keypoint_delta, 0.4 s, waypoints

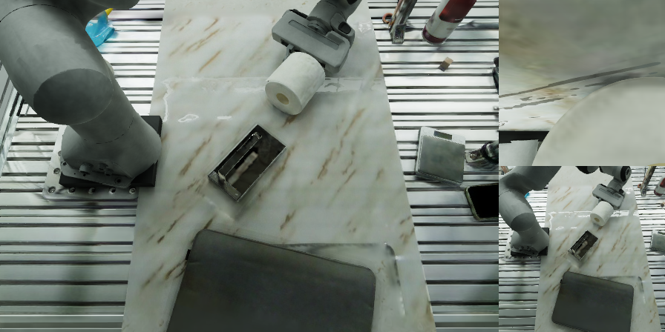R 108 657 544, -59 26 -77, 79 0 -61, 29. Camera 709, -1 92 38, 100 1 0

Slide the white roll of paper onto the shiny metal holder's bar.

R492479483521497483475497518
